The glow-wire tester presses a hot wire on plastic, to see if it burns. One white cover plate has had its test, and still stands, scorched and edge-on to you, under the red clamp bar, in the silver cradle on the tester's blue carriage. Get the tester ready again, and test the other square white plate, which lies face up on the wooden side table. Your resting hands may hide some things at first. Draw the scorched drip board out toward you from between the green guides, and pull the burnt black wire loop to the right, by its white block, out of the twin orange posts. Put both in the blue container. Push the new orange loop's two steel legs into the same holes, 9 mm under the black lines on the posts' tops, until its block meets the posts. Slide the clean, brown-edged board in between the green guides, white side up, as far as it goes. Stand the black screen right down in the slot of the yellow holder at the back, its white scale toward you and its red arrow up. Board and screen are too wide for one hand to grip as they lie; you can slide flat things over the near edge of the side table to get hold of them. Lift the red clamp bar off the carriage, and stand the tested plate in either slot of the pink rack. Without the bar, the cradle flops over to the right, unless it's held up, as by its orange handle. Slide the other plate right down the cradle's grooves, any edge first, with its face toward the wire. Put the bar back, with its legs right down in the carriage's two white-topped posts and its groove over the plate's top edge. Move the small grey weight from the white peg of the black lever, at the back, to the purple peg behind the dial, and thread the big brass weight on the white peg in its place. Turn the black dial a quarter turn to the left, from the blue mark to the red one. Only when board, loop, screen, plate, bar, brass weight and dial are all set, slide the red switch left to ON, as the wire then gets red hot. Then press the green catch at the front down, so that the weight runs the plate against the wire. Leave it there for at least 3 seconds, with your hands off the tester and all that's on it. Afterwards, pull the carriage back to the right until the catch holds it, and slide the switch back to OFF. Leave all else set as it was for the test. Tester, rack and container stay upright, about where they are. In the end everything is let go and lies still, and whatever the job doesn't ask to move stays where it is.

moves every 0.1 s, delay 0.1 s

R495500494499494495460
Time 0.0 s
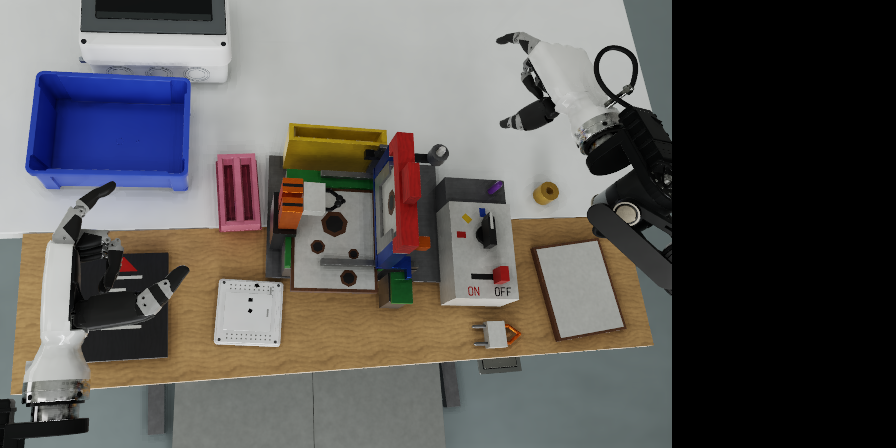C570 R582655353423562514480455587092e640617258 L477638291573469561435495576096e446605189

R490501489499488489460
R488499488500486487477
R488499488499486487494
R488499487499486487500
R488498488499486487500
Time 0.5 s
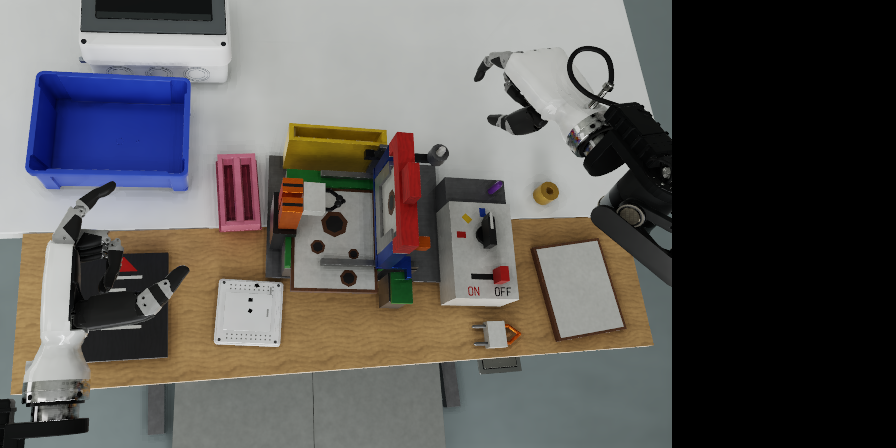C570 R576656346435576497454464581047e641613260 L477638291573469561435495576096e446605189

R488499487499486488500
R488498488500486488500
R488499487500486487500
R488498487499486487500
R489498488499488488500
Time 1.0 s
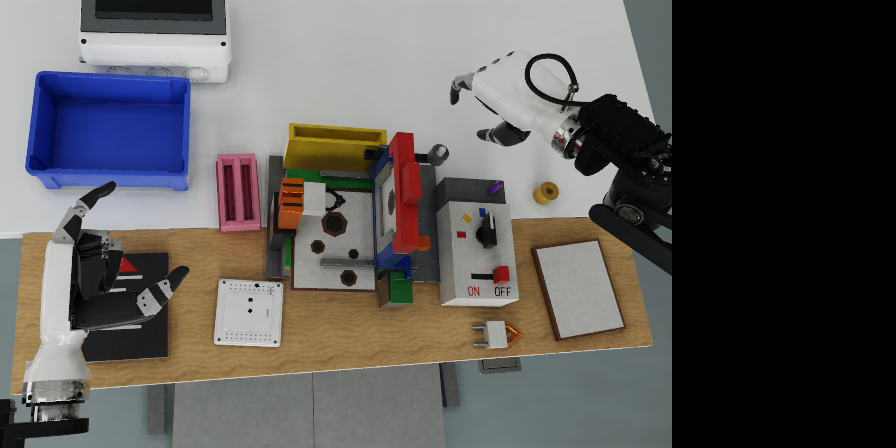C570 R569657339457588481428479566047e641607265 L477638291573469561435495576096e446605189

R490497490500490490500
R490498491500491493500
R494499495500495496500
R496499496500496496500
R496499495500495496500
